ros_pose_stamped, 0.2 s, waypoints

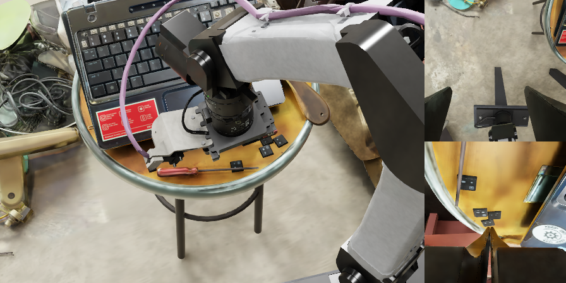R 251 -155 37, 8 -13 -99, 99 12 7, 0. L 277 280 317, 47 2 -88, 3 -100 0, 87. Camera -120 4 713, 48 -12 -87, -23 -97 0
right_pose: {position: {x: 0.2509, y: -0.1554, z: 0.0373}, orientation: {x: 0.662, y: 0.746, z: -0.019, w: 0.074}}
right_gripper: {position: 0.0000}
left_pose: {position: {x: 0.2767, y: 0.2800, z: 0.3172}, orientation: {x: -0.969, y: -0.015, z: -0.245, w: 0.005}}
left_gripper: {position: 0.0870}

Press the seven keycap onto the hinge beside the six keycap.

right_pose: {position: {x: 0.2503, y: -0.1565, z: 0.0368}, orientation: {x: 0.659, y: 0.749, z: -0.013, w: 0.069}}
left_pose: {position: {x: 0.2767, y: 0.2799, z: 0.3174}, orientation: {x: -0.969, y: -0.015, z: -0.245, w: 0.005}}
